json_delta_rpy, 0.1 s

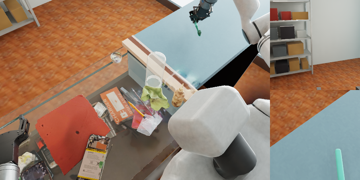R 451 -519 64, 32 -26 -91, -62 -79 0, 10. L 430 314 157, 92 -27 -27, -29 -96 -1, 62. Camera 45 200 651, 42 -36 -83, -65 -76 0

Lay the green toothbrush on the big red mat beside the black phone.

{"right": {"position": {"x": -1.0, "y": 12.3, "z": 21.5}, "rotation": {"roll": 0.3, "pitch": 0.0, "yaw": 2.7}, "grip": 0.01}}
